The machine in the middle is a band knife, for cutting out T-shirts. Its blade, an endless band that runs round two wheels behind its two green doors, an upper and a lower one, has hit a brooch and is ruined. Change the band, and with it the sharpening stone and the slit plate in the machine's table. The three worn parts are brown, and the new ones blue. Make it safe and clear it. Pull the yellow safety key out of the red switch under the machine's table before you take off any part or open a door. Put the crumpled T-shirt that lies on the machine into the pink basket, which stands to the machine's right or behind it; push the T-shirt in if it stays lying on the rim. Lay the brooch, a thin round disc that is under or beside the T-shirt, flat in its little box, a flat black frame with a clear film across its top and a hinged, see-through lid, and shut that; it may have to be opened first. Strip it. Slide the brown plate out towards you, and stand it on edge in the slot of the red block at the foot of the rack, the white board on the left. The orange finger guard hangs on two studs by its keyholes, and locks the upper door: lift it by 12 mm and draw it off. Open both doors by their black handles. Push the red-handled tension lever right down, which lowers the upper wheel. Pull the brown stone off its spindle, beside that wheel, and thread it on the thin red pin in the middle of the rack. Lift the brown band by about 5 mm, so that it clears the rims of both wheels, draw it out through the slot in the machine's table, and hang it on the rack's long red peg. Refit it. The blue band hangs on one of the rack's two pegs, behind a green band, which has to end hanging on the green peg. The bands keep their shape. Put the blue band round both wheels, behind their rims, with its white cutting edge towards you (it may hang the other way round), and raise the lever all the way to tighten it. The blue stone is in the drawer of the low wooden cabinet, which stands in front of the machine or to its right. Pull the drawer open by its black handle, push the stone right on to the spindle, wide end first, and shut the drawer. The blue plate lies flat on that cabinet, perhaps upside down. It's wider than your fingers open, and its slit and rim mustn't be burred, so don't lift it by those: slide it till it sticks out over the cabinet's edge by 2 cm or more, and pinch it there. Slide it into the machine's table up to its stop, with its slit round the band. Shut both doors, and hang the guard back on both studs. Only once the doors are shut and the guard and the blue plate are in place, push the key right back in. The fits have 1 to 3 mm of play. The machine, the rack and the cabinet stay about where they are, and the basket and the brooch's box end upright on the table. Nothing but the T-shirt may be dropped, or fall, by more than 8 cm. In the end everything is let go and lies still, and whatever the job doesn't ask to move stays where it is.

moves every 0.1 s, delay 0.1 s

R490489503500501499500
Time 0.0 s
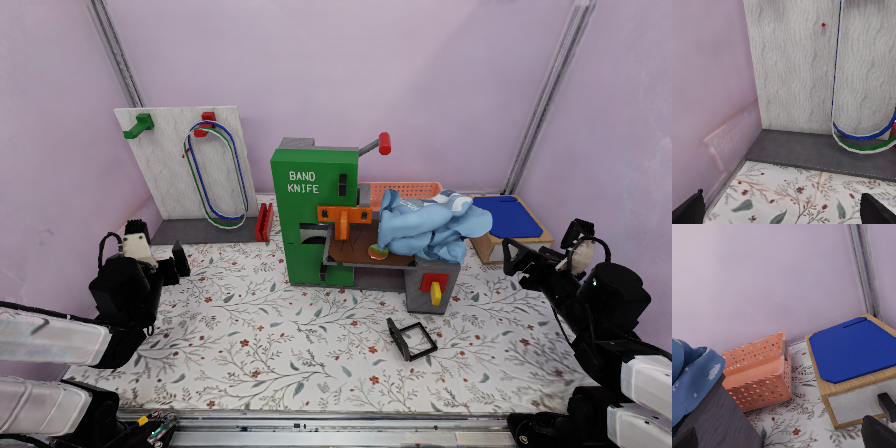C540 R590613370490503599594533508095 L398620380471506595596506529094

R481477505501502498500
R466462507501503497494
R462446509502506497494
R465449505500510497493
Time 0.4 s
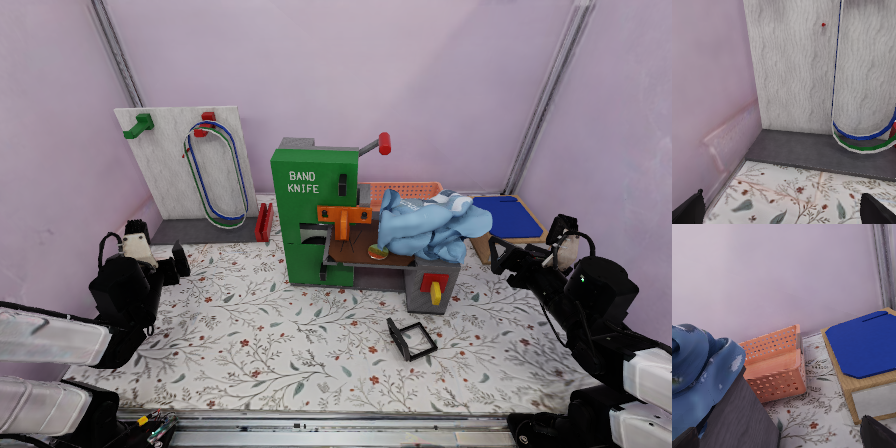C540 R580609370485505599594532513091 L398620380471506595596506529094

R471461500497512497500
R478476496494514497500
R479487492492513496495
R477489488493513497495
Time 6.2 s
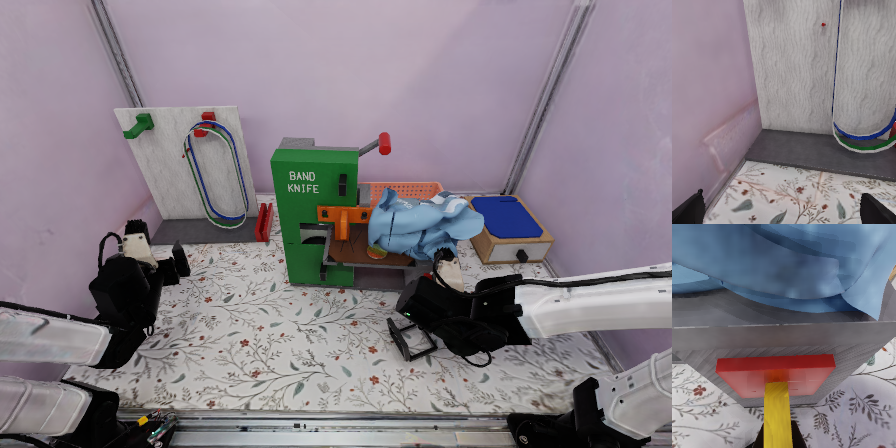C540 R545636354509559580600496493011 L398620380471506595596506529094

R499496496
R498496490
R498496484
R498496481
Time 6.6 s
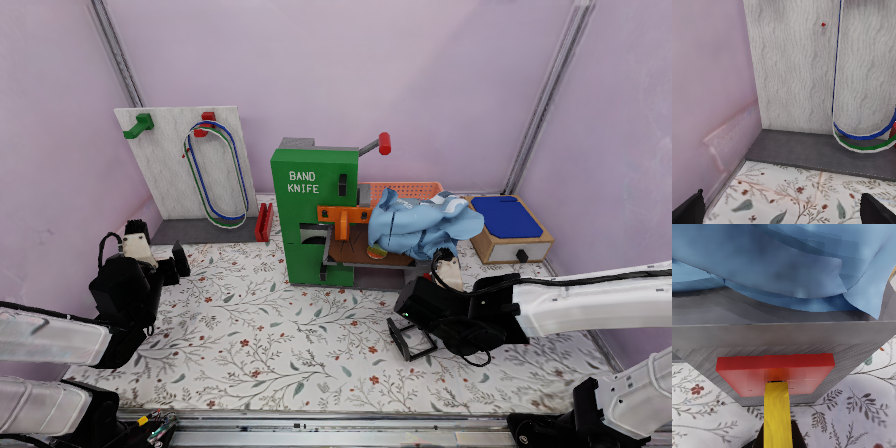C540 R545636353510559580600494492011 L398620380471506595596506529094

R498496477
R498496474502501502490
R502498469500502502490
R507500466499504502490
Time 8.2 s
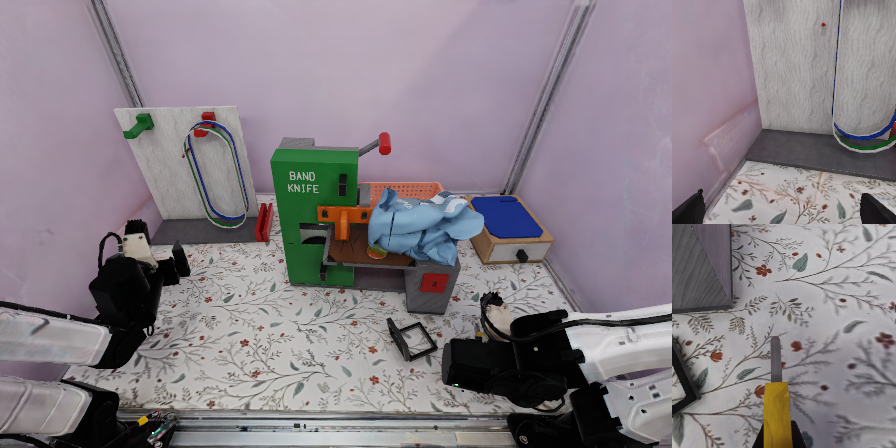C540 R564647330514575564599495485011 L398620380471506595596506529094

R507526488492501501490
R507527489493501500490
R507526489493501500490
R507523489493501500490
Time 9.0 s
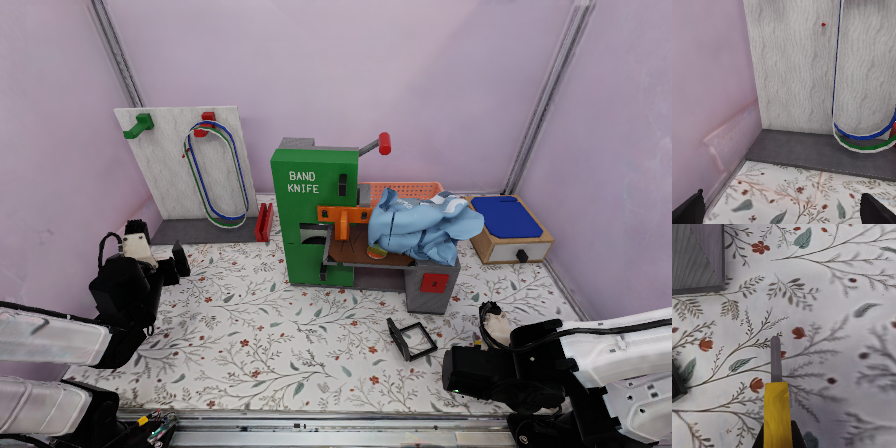C540 R564653329512577563599497486011 L398620380471506595596506529094

R509519489493501499490
R509516489493501499490
R509515489493501499490
R510515488493501499490
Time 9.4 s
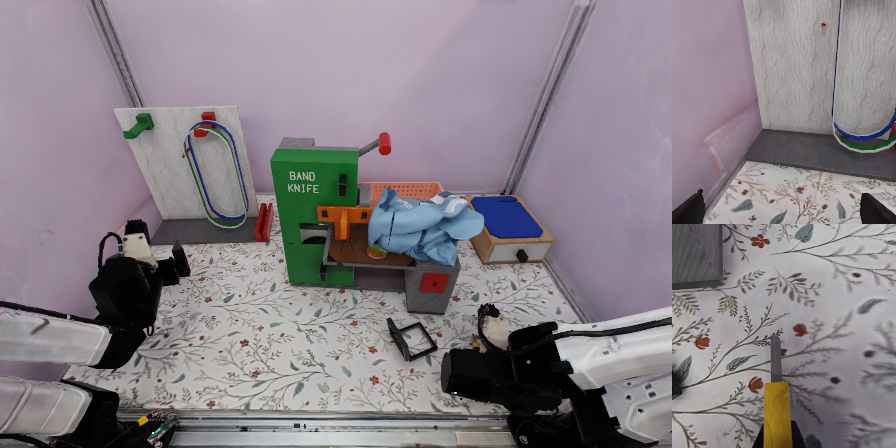C540 R564655329512577563599497486011 L398620380471506595596506529094

R510515488493501498490
R510513490494501498490
R506508493496501499490
R503504496
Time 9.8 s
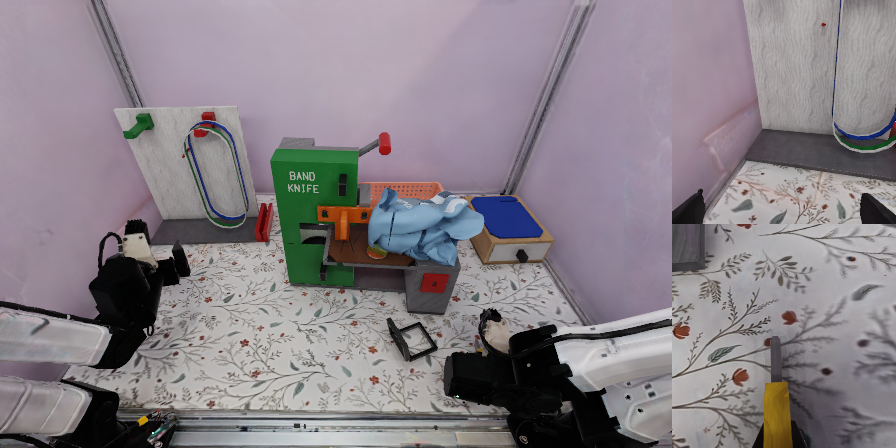C540 R566658327513579559599495485011 L398620380471506595596506529094

R501501498
hold
hold
hold
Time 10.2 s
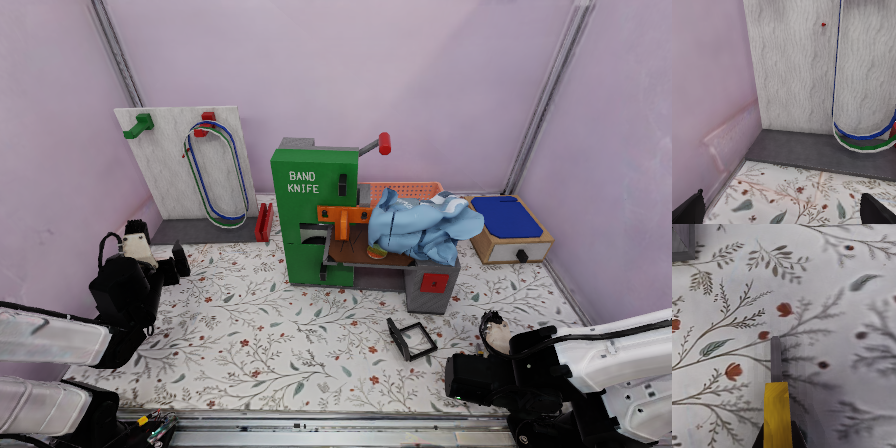C540 R566659327513580558599496484011 L398620380471506595596506529094

R500499500500499500540 L508496512499501499500
R500499500500499500540 L516492524497502499500
R500499500500499500539 L515491524498502499500
R500499500500499500508 L520486529498502498495
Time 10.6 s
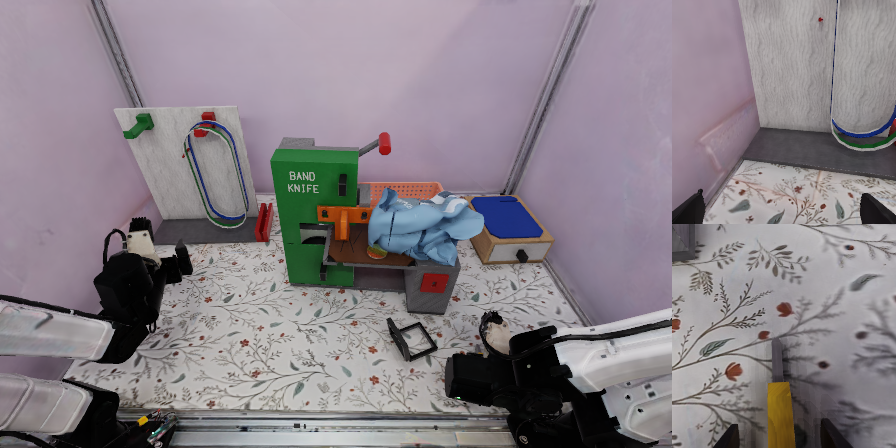C540 R566659327513580558599496484047 L399620381471508595596507528094

L521487530497501497495
L525487535496502497500
L529484538496502497495
L528487536495502497495
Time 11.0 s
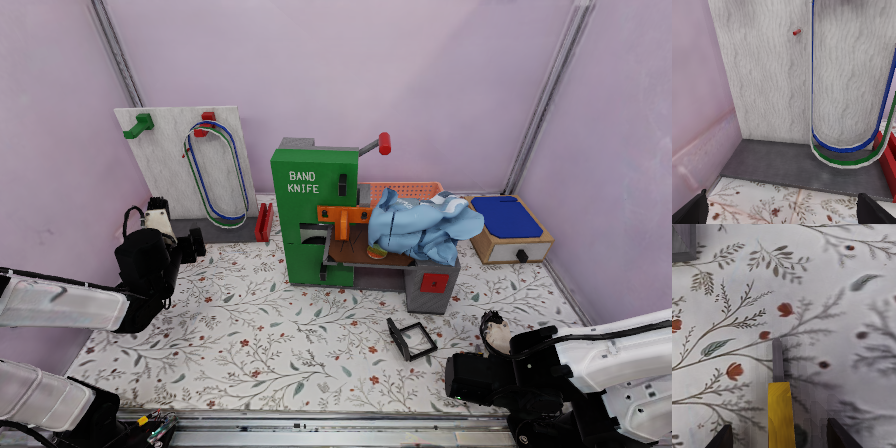C540 R566658327513580558599496484054 L406615392474510596597507525090

L529488534494502497500
L531488533494503497494
L532488532494504497495
L533489531494504497500
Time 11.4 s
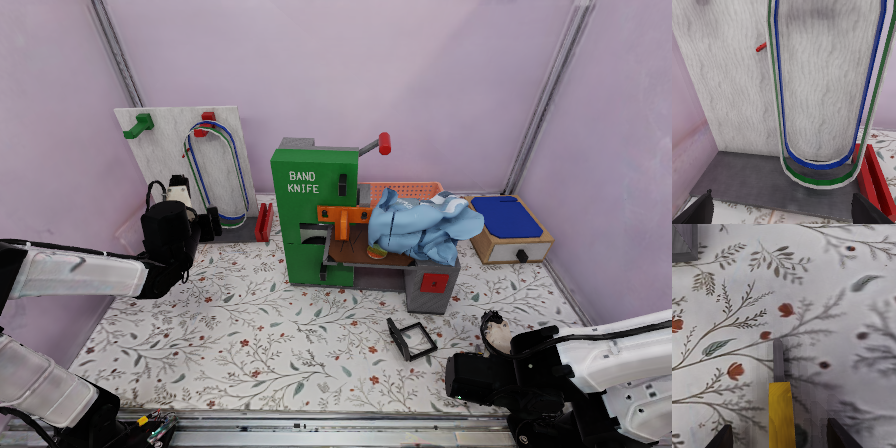C540 R566658327512580558599496484054 L414611402477514596597506522084

R500492499 L535490530495505497489
R499483497 L537489529495506497489
R499476495 L538489527495507496493
R495464494 L534489525498511496470
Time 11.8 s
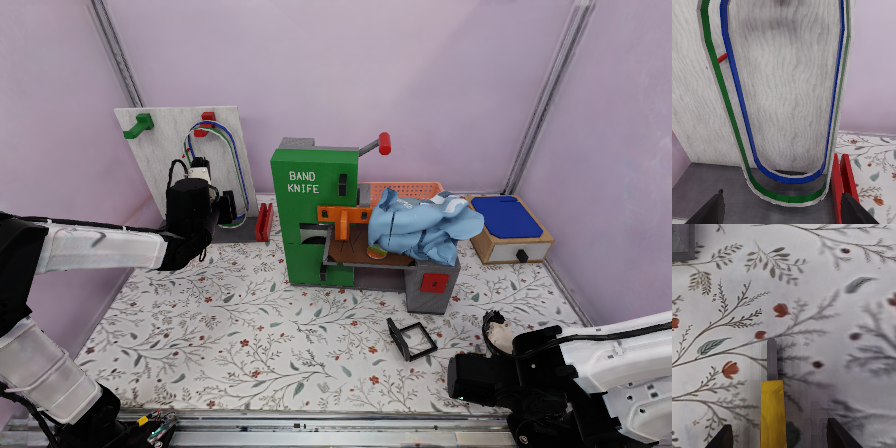C540 R567657326513580558599494485054 L424607413482519596598505518071

R494457493 L531489523500514496470
R492454500506500502520 L522496525501512497480
R490455508510497502520 L514498531501507497500
R486461520514496502533 L508496525501504498500
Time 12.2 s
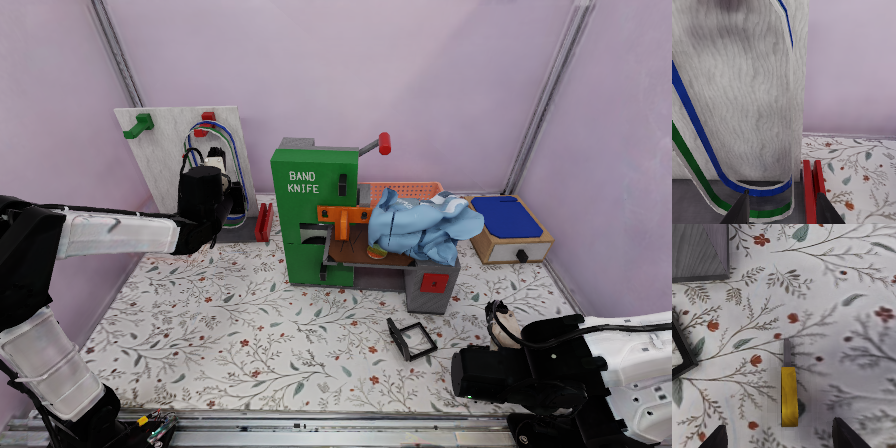C540 R564646324509580559599497489067 L433606419492521597600503508041

R480463531517495502520 L502493517502501498500
R480469530515496501513 L500490507503501498500
R478463530512497502500 L500488505503501498500
R476456529509498502500 L500488505503501498500
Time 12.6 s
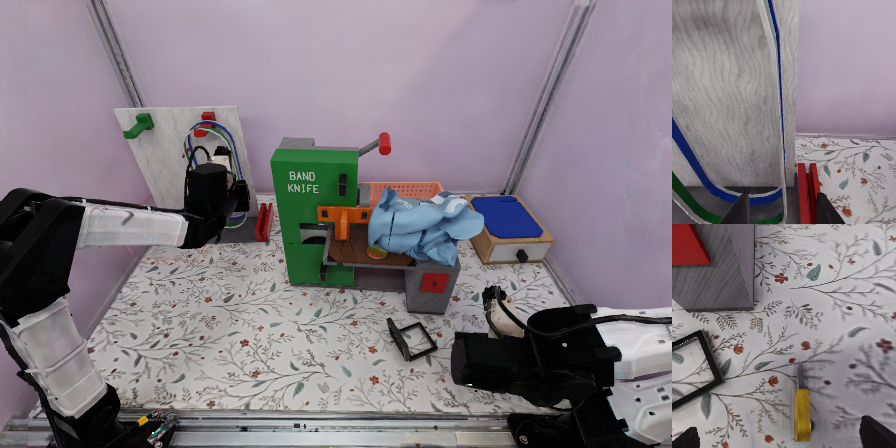C540 R561639329506575566600497494093 L434608423493523597600502506041

R475450529507499503500 L500488505503501499500
R477447529506499502500 L500488504503500499500
R483450527504498499500 L500491503
R487451526502498497500 L500495502
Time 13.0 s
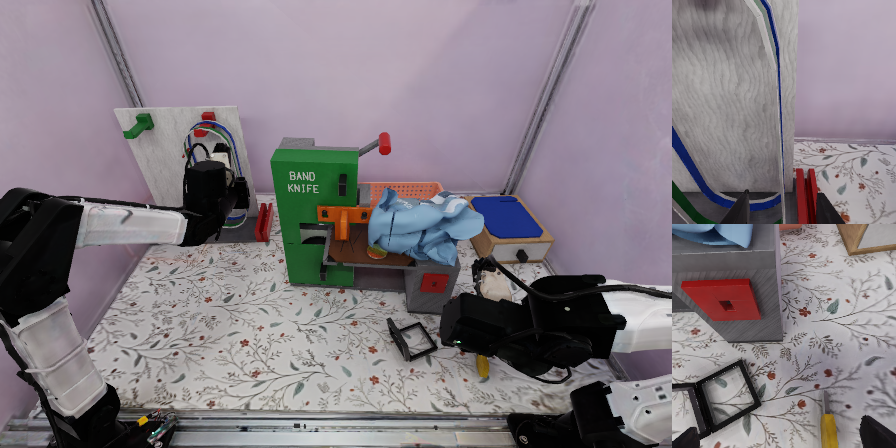C540 R554626335502572569600502495093 L434606424494521598600501506041

R489452526500497496500 L500498501
R489454526498496496500
R489456524496496496500
R489459525495494497500
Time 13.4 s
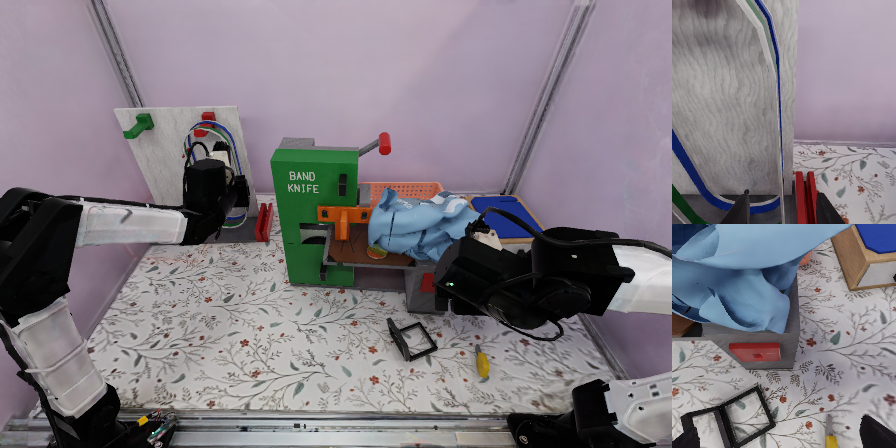C540 R550612343502571570600500497093 L434606424494520598600501506041

R488460526493493497500
R489462528493492497500
R487465531491491497500
R485470534490489497500
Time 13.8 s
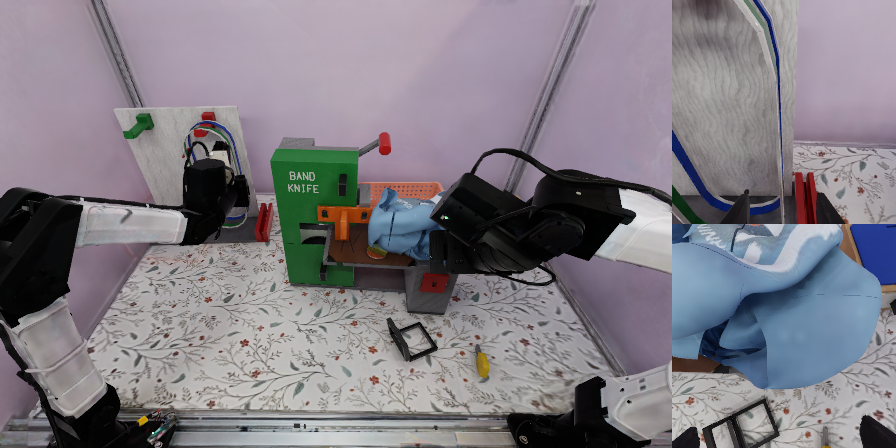C540 R548601350502574567600497500093 L434605424494520598600501506041

R485473535489488498500
R484481539488486499500
R483487540488485500500
R483492541488484501500
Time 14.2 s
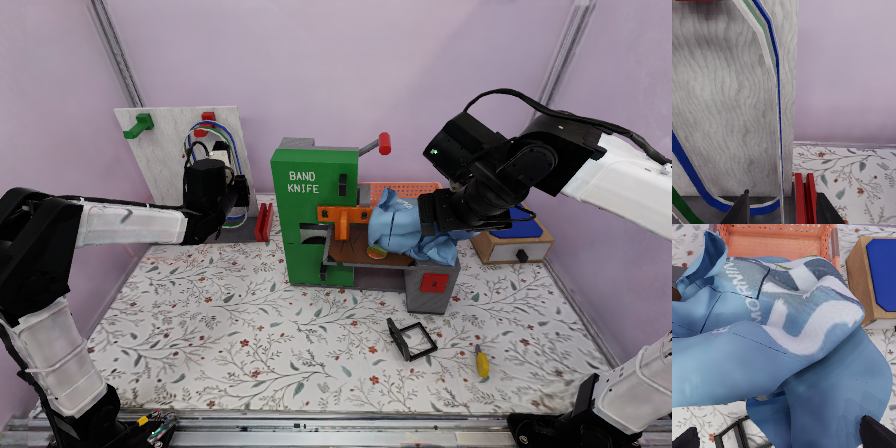C540 R544592362499581559599494510093 L434605424494520598600501506041

R483502536489485502500
R483509532491487503500
R486517521494490503500
R488520515497494504500
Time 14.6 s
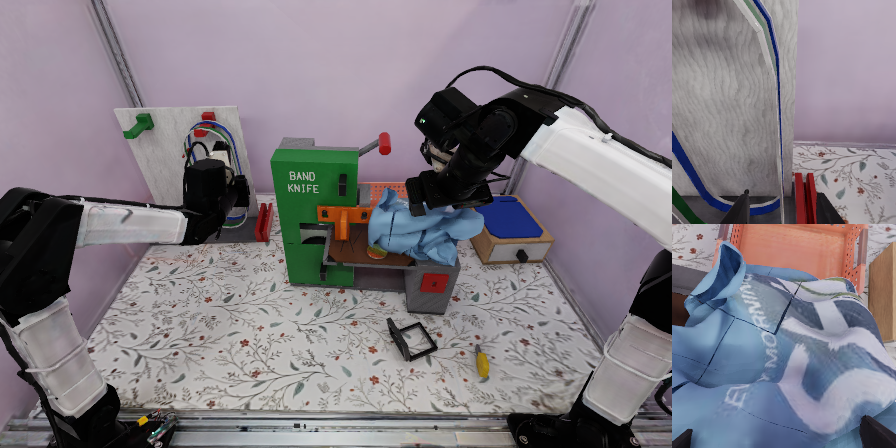C540 R541594372495587548598494521093 L434605424494520598600501506041

R490512512501496505500
R491514513502498505500
R492512512502499506500
R493514512502500505500
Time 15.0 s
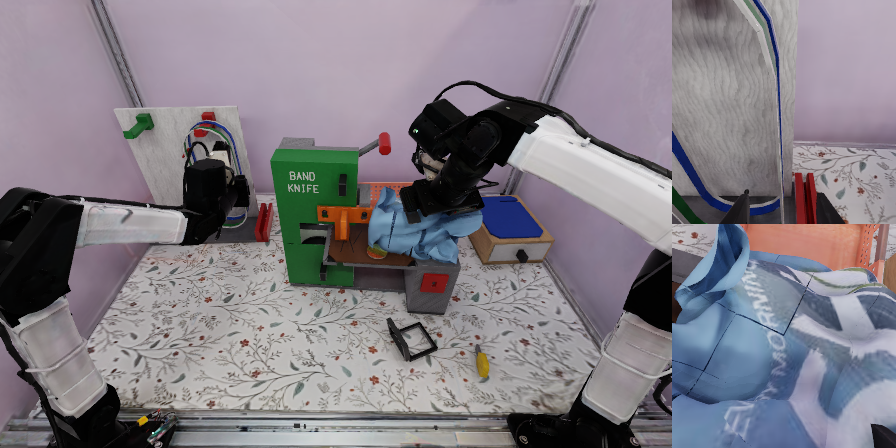C540 R540599374493588546597494525093 L434605424494520598600501506041

R493513511501500505500
R493516511500500504500
R493518511499500503500
R493521511498500503500
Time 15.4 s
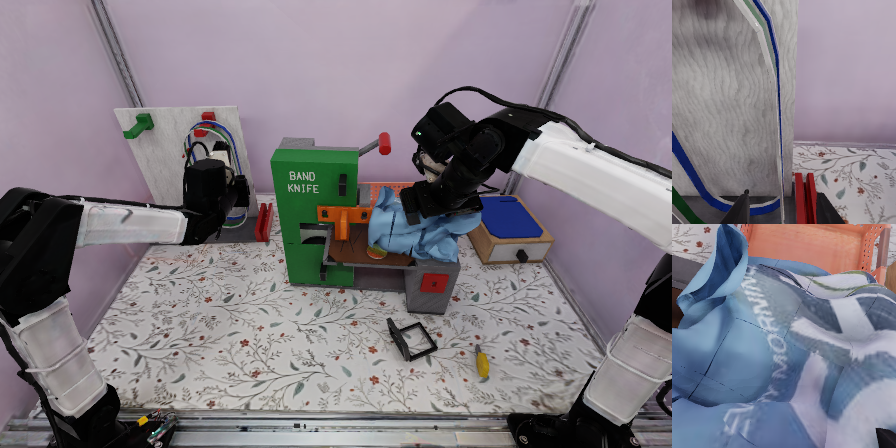C540 R539600374491587549597496526093 L434605424494520598600501506041

R493524510497501502500
R494526510496501502500
R494529509495501501500
R495528508494501501500
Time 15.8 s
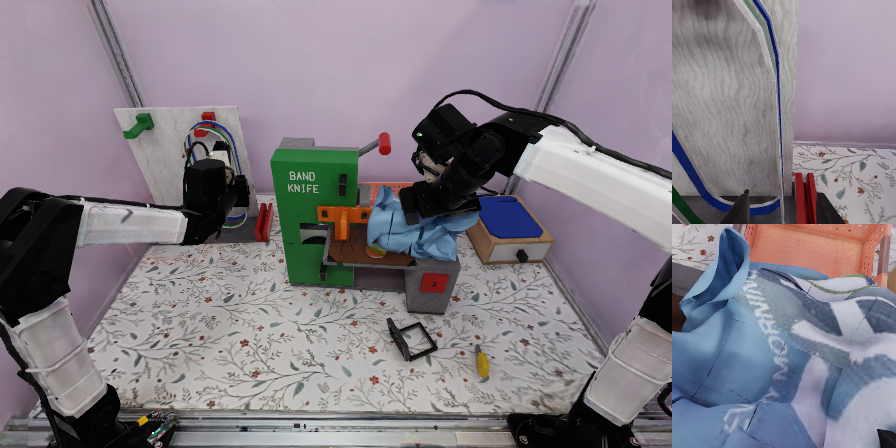C540 R539600376490585552597496526093 L434605424494520598600501506041

R495528507494501501500
R496528505493500500460
R496528505493500500460
R498528503492500499460
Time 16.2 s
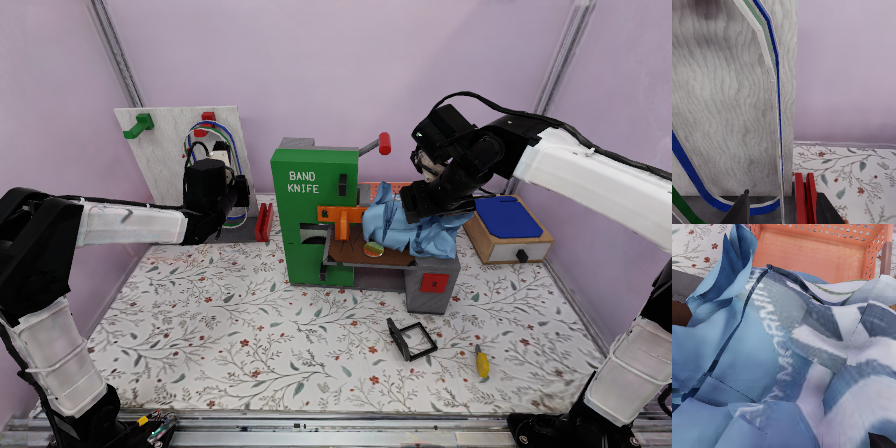C540 R538600377487584553597498526070 L434605424494520598600501506041

R501528501491501498460
R504525500492501497460
R507521499493502496460
R507520499493502496460
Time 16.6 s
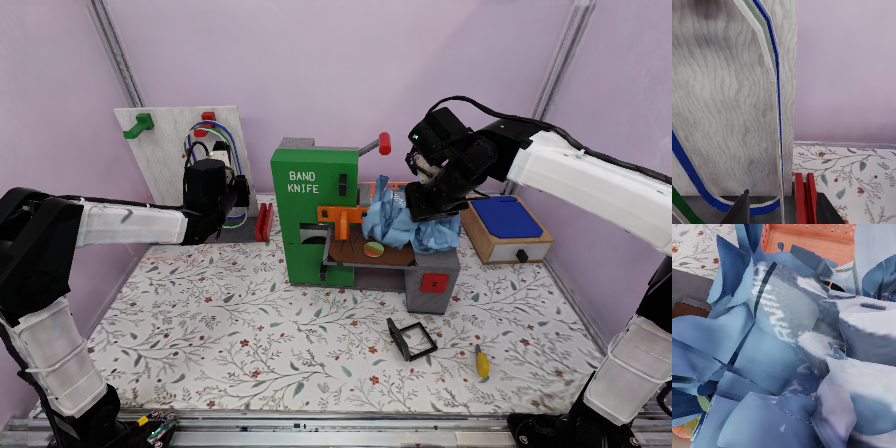C540 R535602378484584552596501527041 L434605424494520598600501506041

R507520498493502496460
R507520498493502496490
R507520498493502496490
R507520498493502496490
